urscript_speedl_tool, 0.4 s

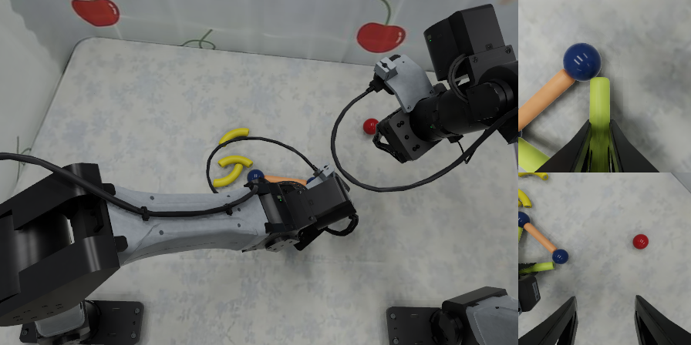R 205 506 290, -21 92 33, 80 -3 60, 52. L 70 662 212, 23 89 40, 66 17 -73, 16. Camera 696, -1 92 40, 100 1 0

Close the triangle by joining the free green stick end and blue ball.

speedl(in_tool([0.044, -0.031, 0.041, 0.73, -0.05, -1.02]), a=5) # right
rq_move(119) # right
speedl(in_tool([-0.020, -0.008, -0.009, 0.37, 0.14, 0.33]), a=5) # left
rq_move(255) # left
